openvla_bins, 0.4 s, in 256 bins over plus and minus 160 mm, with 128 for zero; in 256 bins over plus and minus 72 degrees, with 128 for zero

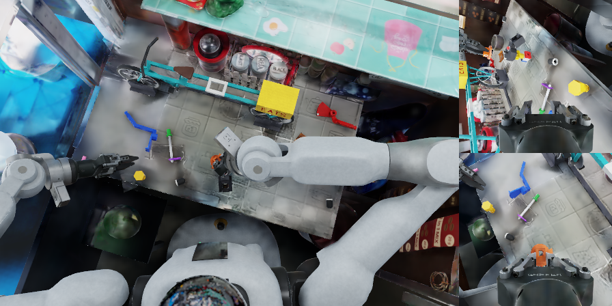R -34 22 1018, -32 2 95, 67 -70 25, 18. L -290 26 1065, 75 -12 65, -54 47 70, 35. Camera 1182, 0 -18 -98

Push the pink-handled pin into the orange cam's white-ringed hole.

141 139 146 131 138 126 10 100 129 140 123 108 148 83
